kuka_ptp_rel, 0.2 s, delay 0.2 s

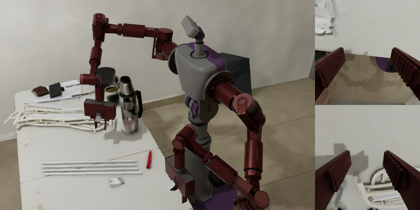R joints 14 66 -15 -89 94 78 12, 494 -218 108, 6 -3 -100, 79 -60 6, 45. L joints 32 45 -46 -118 -78 117 -61, 366 405 129, -7 -2 -100, 0 -100 2, 66. Base. Head -20 54. Camera 923 1254 1279, -39 -73 -56, -88 47 0

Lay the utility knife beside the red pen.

R: PTP_REL {A1 1.49, A2 -11.15, A3 -0.91, A4 -2.26, A5 -0.38, A6 0.32, A7 -7.12}
R: GRIP(46.0)
L: GRIP(66.1)
